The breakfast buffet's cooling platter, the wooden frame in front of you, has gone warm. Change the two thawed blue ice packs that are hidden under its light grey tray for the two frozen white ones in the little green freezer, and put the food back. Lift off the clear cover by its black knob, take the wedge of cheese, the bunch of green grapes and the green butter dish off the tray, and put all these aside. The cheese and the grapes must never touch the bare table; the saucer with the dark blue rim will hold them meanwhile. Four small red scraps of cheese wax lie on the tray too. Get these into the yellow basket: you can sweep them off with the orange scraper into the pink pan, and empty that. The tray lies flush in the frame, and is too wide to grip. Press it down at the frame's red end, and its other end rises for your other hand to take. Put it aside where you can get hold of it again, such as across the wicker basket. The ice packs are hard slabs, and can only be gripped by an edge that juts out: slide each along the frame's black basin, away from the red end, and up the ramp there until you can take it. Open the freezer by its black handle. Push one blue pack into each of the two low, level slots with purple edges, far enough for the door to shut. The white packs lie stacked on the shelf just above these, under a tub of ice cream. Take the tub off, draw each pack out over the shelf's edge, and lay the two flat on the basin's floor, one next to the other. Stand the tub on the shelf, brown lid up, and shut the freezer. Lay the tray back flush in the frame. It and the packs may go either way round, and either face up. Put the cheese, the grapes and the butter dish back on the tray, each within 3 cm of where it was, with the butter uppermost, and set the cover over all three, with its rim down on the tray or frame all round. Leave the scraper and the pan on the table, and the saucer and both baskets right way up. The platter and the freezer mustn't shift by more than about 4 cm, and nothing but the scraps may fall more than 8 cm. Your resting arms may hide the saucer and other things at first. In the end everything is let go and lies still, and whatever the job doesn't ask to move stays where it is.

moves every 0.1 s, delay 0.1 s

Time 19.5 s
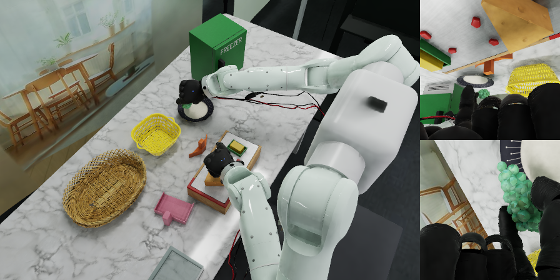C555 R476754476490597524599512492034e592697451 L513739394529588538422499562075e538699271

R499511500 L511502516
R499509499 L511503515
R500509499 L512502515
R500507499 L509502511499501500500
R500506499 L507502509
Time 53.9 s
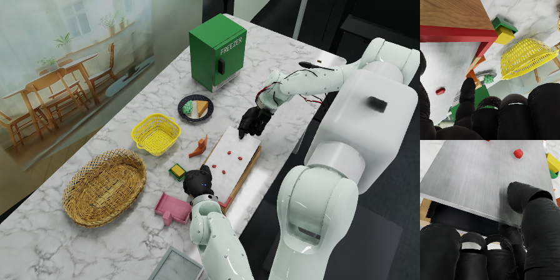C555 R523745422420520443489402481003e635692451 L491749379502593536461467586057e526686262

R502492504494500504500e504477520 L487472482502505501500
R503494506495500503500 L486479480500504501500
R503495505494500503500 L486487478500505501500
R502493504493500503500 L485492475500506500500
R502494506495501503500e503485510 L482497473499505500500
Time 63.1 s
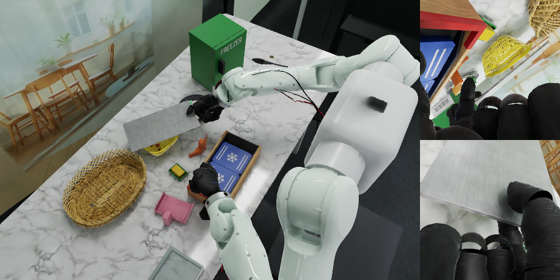C555 R475742448400504502496400498003e600697453 L491747379479591536454459579057e535689261

R496514496499501502500 L501506498
R497514497498500502500 L500507499
R499516497498500501500 L500507499
R499513497 L499504500
R499511497499500501500 L499503500
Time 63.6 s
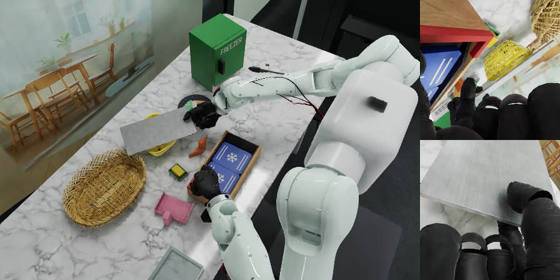C555 R473748446400500502500400500003e598699450 L492750378479591535454459579057e536691262

R499508497 L499502500
R500508499 L499503500
R500508498499500501500 L499503501
R500509498 L499504500
R501508498 L499502500
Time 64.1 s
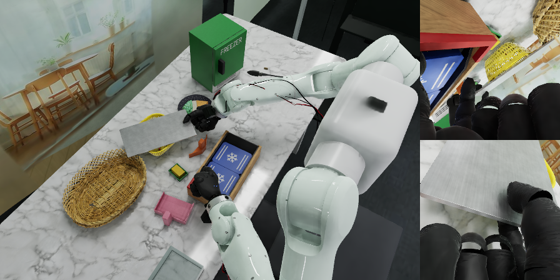C555 R472751446400498502502400501003e598700449 L492752378479591535454459579057e537691262

R501505498
R501503498
R501503498
R501503498
R501503498
R501503498
R501502499
hold
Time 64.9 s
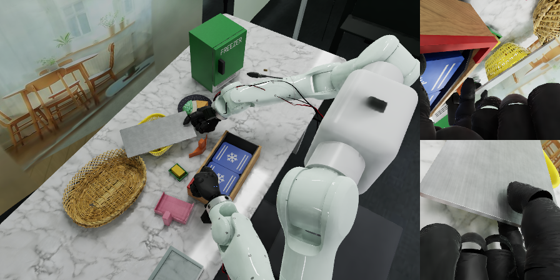C555 R472752445400498502502400501003e598700448 L492752378479591535454459579057e537692263

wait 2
R500501500500500500524 L503500506
R500501500500500500524 L507501512
R500500500500500500514 L511500518501504498500
L512500520501508496500
R510497503500500497500 L511500522502511496500
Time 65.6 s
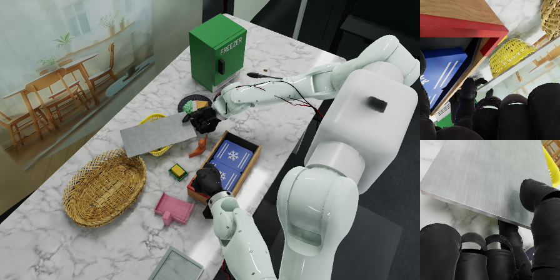C555 R473753445400498502502400501021e598700449 L494753383481592535456460580057e536694265

R520496506500500494500 L511499523503513496500
R524492510500501494500 L511500522502513496500
R523490510499501494500 L510500522502513496500
R521480509500505498508 L509499520502511496500
R519471510502511503508 L507499516502509497500
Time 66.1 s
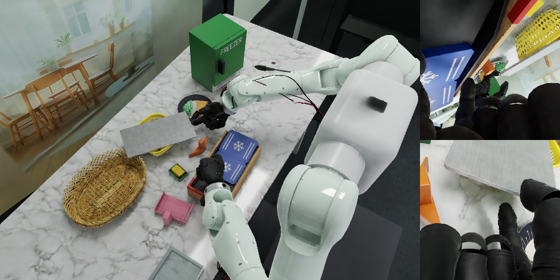C555 R483751448400509504492400502023e605698452 L500753394497591541471460587057e531698271

R518467507501512504500 L508499515502509497500
R511480503500507502500 L505499509501505498500
R513484510501507503513 L502499504
R520485519501511503513 L502500501
R522484521501512503507e522499497 L502500501
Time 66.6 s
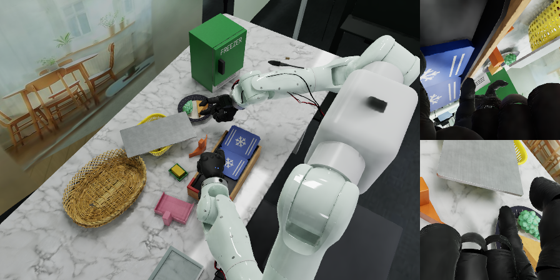C555 R491740453403504522496400501036e614697453 L502753398503591542478459589057e528700275

R522487522501512503516e521500496
R523491525501513503515
R524493528502513503507
R515495517501507502500
R516495517501507502515
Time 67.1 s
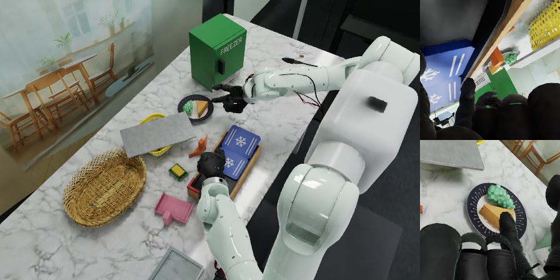C555 R502735465409499542501400499052e624695452 L502753398503591542478459589057e528700275

R520492524501511503515
R523493526502512503507
R515494517501507502500
R512495514501506502515
R512494515501506502515
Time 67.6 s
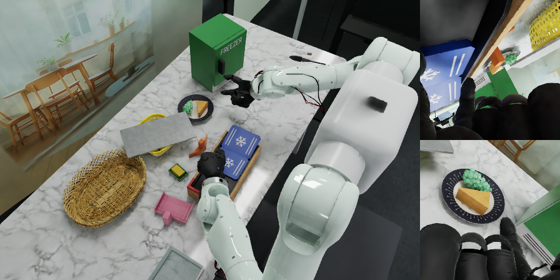C555 R511733474417495556504400497070e630693452 L502753398503591542478459589057e528700275

R511496514501506502508
R509495512501505502500e506500497
R507496509501504501500
R505496507500503501500
R504496506500502501500
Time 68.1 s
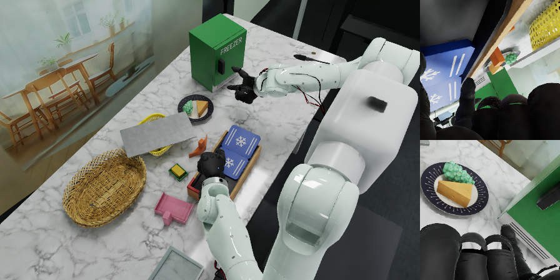C555 R516732480423493563505400495080e634692451 L502753398503591542478459589057e528700275

R504496506500502501500
R505497507501503501500
R505497507501503501500
R503497504
R500497502
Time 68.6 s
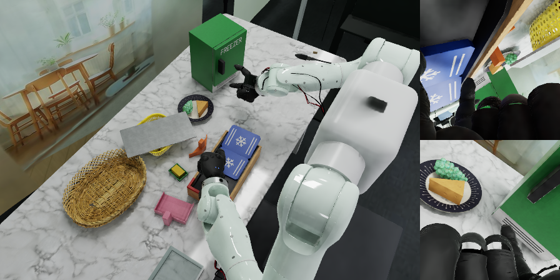C555 R518731483425492566506400494080e635692451 L502753398503591542478459589057e528700275

R500497501
R500497501
R499498501
R499498502
R500498502
R499498501
R499498501
R499498501
R499498501
R499498501
R500498501
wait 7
R490498511499501499500
R480496522498502498500
R477494523498502499500
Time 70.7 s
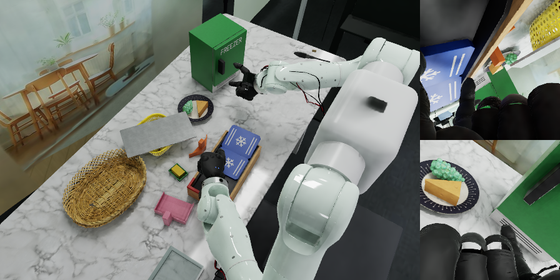C555 R516731486426493567505400495080e633692452 L502753398503591542478459589057e528700275

R480496519
R483498515499500499500
R484499514
R490499508499500500460
R496500502499500500460
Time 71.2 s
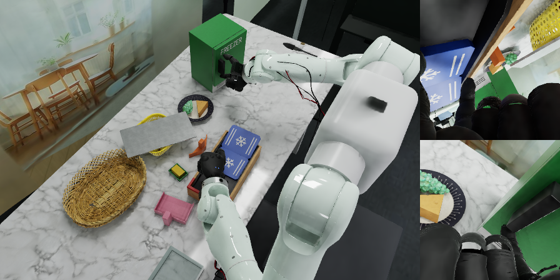C555 R508729494427496568503400497072e623695454 L502753398503591542478459589057e528700275

R498499499500499500480
R498499499500499500480
R498499498500500500480
R504499495500499500490
R510499491500498500490
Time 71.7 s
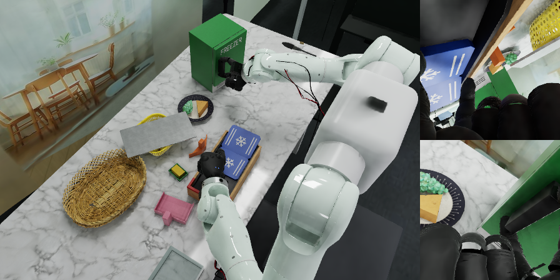C555 R508729495427496568503400498063e623694454 L502753398503591542478459589057e528700275

R522499487500496500490
R530499484500495501490
R520499489500496500490
R521499492500496500490e524489497
R529499491500495500490e532481498
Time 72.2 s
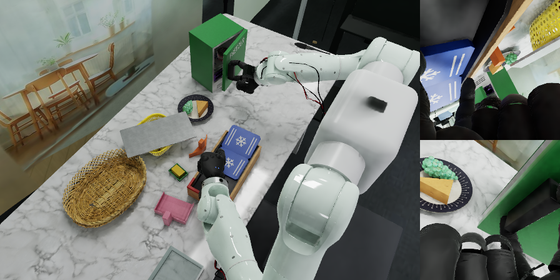C555 R518729490423496564503400498063e635688454 L502753398503591542478459589057e528700275

R524499493500497500490
R525499496501497500490
R531499497500495501490
R525499498500496500490
R526499501501496499490
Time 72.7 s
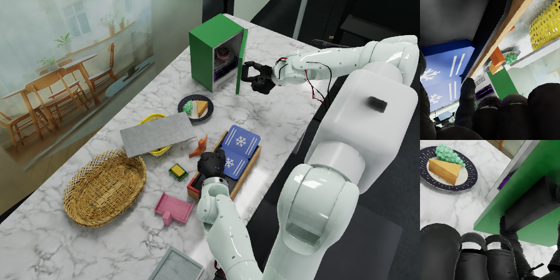C555 R532729488419496559504400499062e649676455 L502753398503591542478459589057e528700275

R531499504501495500490
R524499503501497499490
R524499507500497499490
R529499511500495500490
R525499512
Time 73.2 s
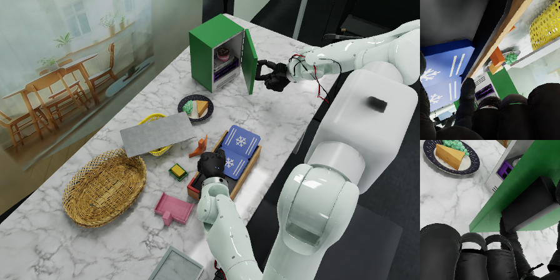C555 R545729490415497552503400499062e657663454 L502753398503591542478459589057e528700275

R523499516501499500490
R522499517500497500490
R523499519500498500490
R514499513
R511499512
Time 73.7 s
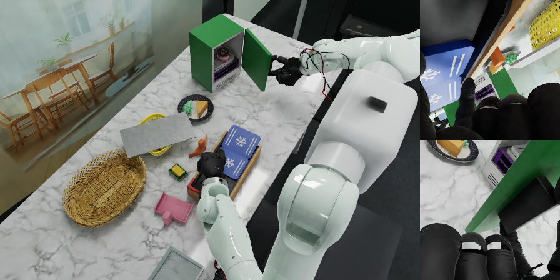C555 R555729496412497547503400500061e664662446 L502753398503591542478459589057e528700275

R510499512501499500490e504504493
R511499512
R509498512
R507499510501500501490
R507499509
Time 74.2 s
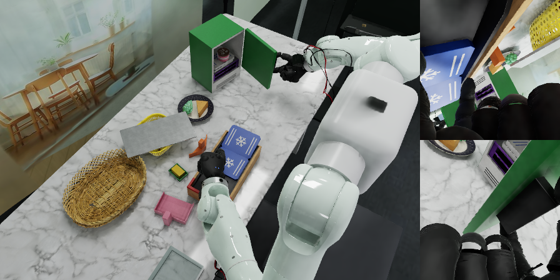C555 R559729500411497546503400499061e666663444 L502753398503591542478459589057e528700275

R507498509
R507498509500500500490
R506499508
R504499506
R502499504
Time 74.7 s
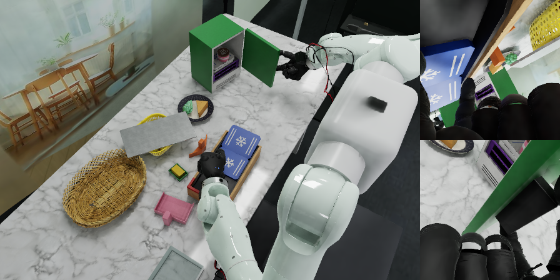C555 R562729503411497545504400499060e666662443 L502753398503591542478459589057e528700275

R501499503
R501499503
R501499503
R501499503
R501499503
R501499503
R501499503501500500523
R501499502501500500523
R501499502501501500514
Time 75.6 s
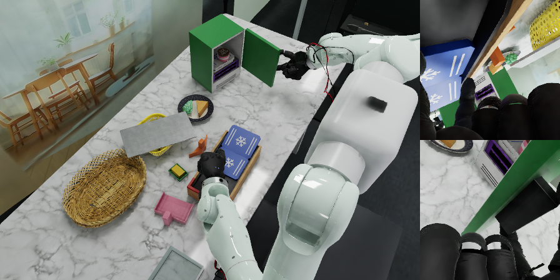C555 R562729503411496545504400499069e666662443 L502753398503591542478459589057e528700275

hold
hold
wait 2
R514501492
R527502485
R529502486
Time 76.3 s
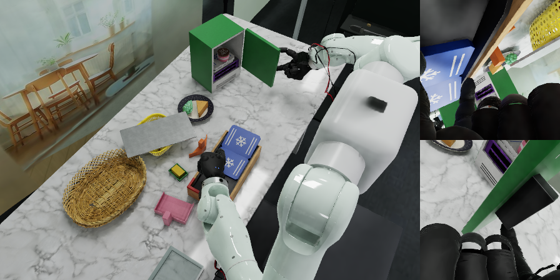C555 R566729502411496545504400498077e668662440 L502753398503591542478459589057e528700275

R520502480500496499500
R514503473501491498500e510504474
R501505469501487496493e505508483
R488504470501485496493
R486501478501488498500
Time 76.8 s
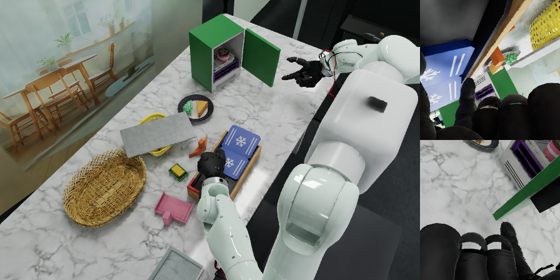C555 R572731490405500532499400497074e673663429 L502753398503591542478459589057e528700275

R487504478501488497495e497505503
R485506472501485496495e496507505
R486502478501489498500
R485503478501488497495
R482506473501485496495
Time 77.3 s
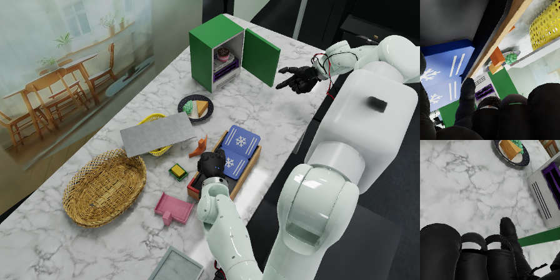C555 R566733478401505510494400493065e671664433 L502753398503591542478459589057e528700275

R485504479501488497500e494503512
R485505479501488497496e492503513
R481507475502485497495
R485505479501488497500
R484507480501488497495
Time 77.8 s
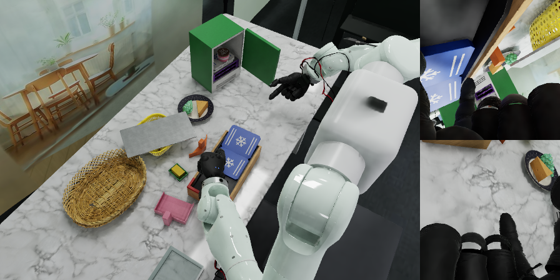C555 R558736466401511487490401489057e667663442 L502753398503591542478459589057e528700275

R480510477502484496495
R484508483501488497500
R484509483501488496496
R480512479502485495495
R485509485502488496500e468485531
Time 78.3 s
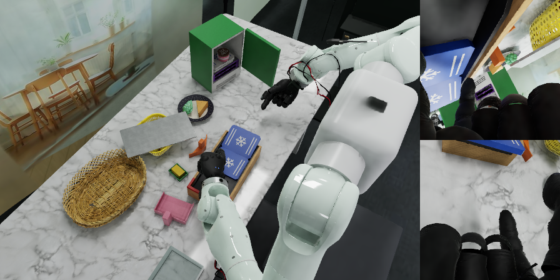C555 R548740456408517466488402485047e657660456 L502753398503591542478459589057e528700275

R489511488503488495495e489522503
R481509484501488497495
R476505484501489499500
R483500492500495501500
R489501494500495500496
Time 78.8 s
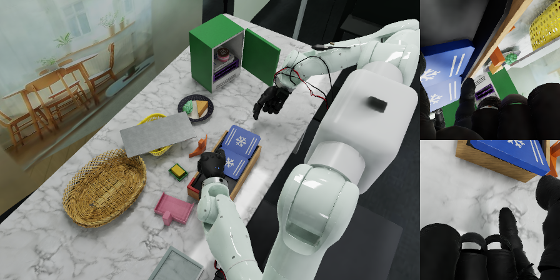C555 R541745448418524448485403479041e647669460 L502753398503591542478459589057e528700275

R491505493501494498495
R490504492500495499500e487507505
R492502494500496499500e488500508
R495503496501496498500
R495503497501496499500
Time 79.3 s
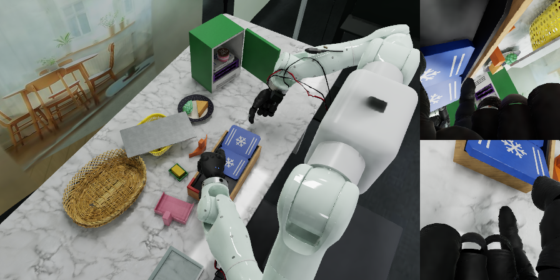C555 R537747444424526441485404476035e642673461 L502753398503591542478459589057e528700275

R494503496500497500500
R495503496500497499500e490500505
R496502496e491496507
R498501500
hold
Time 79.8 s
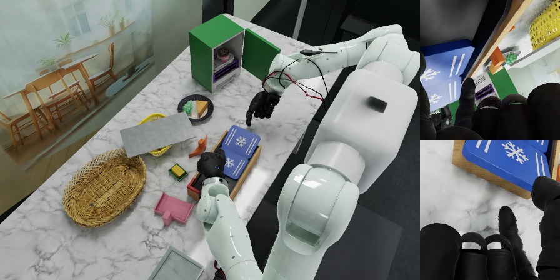C555 R535748442427527438485404475035e638675463 L502753398503591542478459589057e528700275

hold
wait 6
R495504491501499500500
R491509482
R489508477
R490506480e490508500
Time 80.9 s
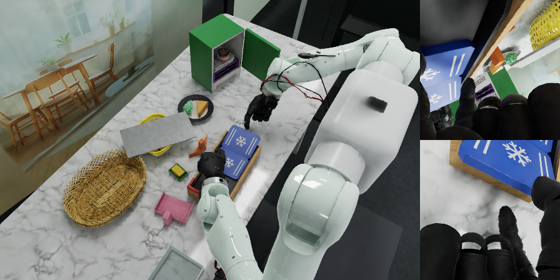C555 R533751439427529438485405474035e636678462 L502753398503591542478459589057e528700275

R490504482e489504502
R491504483
R493502488499499501467
R497500494499499501467
hold
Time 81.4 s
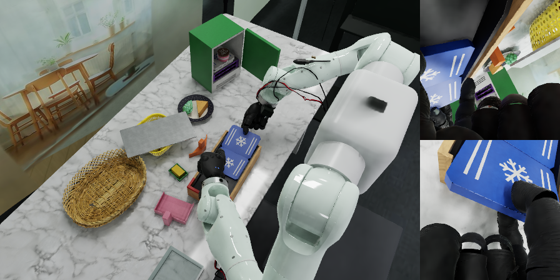C555 R529753432427528437485404474008e633681461 L502753398503591542478459589057e528700275

hold
hold
R504491505495500503497
R508482512490500506497
R510479519489501507497
R510479520489501507497
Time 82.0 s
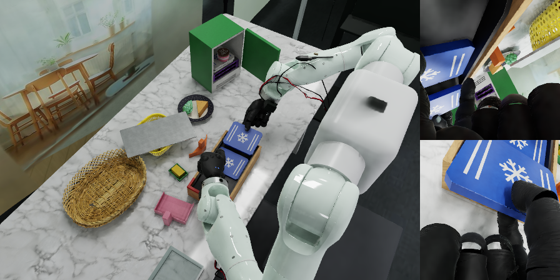C555 R531748434426517434492402484008e635676463 L502753398503591542478459589057e528700275

R506489513494500503497e504483506
R502498507e500492504
hold
hold
hold
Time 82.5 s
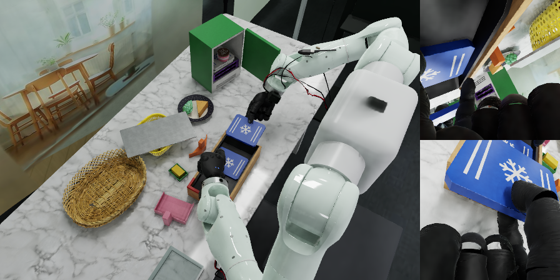C555 R533744438426509434495400491008e638670465 L502753398503591542478459589057e528700275

R502498508499509501497
R505498516499517502497
R510501519501519501497
R510501518500519501497
R510500517500518501497
R510500517500518500497
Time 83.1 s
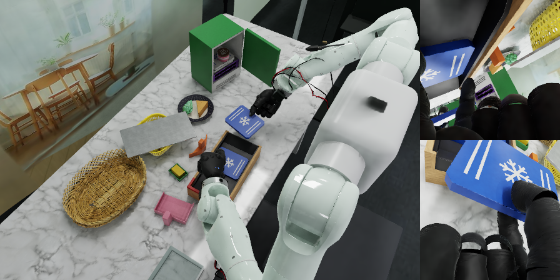C555 R535743448409506460497400494008e643662465 L502753398503591542478459589057e528700276

R509500517500519501497 L504500507500501499500
R508500517500519501497 L509500514500503499500
R508501515499518500497 L510500518500503500500
R508501515499518501497 L509500518500503500500
R507502516500519501497 L510501518500503499500
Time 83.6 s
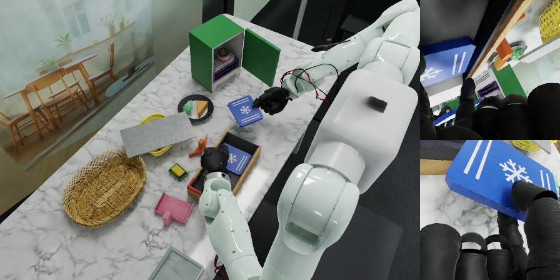C555 R538742458400503495497400495008e645656466 L506753404506590542481459589057e527703279

R506503515500519501497 L509501518500503500500
R504503514499519501497 L510502518500503500500
R504503514498519501497 L510502517499503499500
R503503516499519502497 L510503517499503499500
R502503517499519502497 L510503517499503500500
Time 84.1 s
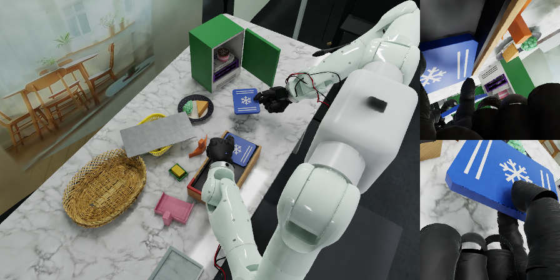C555 R541743468405501531498400496008e646658465 L511752413510590543485459590057e527706286

R500504517499519502497 L511504517499503500500
R499504518500519502497 L511504517499503500500
R498504519500519502497 L506504509
R497504520499519502497 L501504502
R496504520499520503497 L495498493
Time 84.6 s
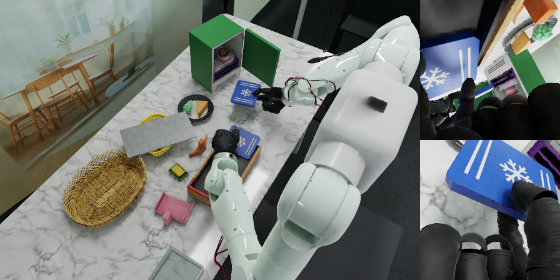C555 R542746478421499562499400497008e645669461 L516752420512590543489458590057e527708292

R496504520500520503497 L492492487
R495505519500519502497 L487484480
R495505520500520502497 L485480475
R493504518500516502497e486532484 L484480474
R492505514500512502497e488527485 L486482477
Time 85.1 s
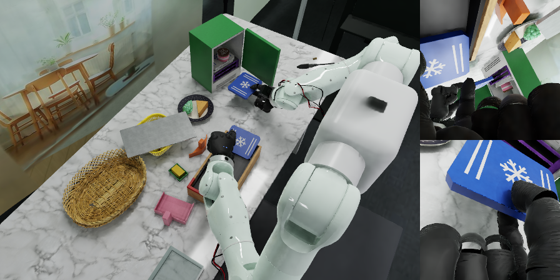C555 R541749488447497585501400497008e639683457 L511745413512590542489459590057e525705286

R495505513499510502497 L488486481
R496502509500506501497 L492491487
R493501510 L496497494
R492503510 L499500498
R492503509e495510492 L499501499
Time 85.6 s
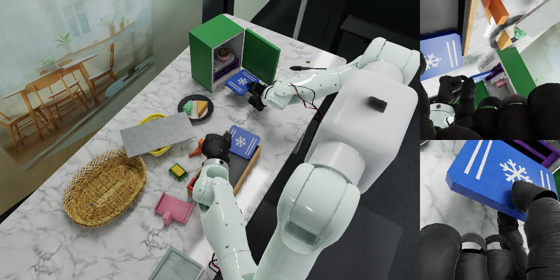C555 R538751494458497591502400497008e634691453 L507739406512590542489459590057e523701279

R494502507e497510491 L499501499
R496503506 L499501499
R497503506 L499501499
R495502506 L499501499
R494501507
